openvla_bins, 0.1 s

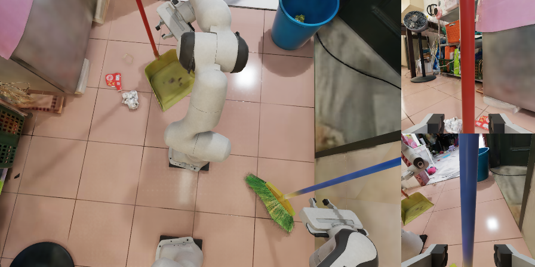R 414 239 813, -11 -64 76, 96 13 24, 43. L -178 -459 1055, -82 57 4, -55 -81 19, 42. Camera 1216, 0 -21 -98

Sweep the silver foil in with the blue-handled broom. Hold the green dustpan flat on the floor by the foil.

127 121 136 127 128 128 143 120 133 128 128 128 127 144
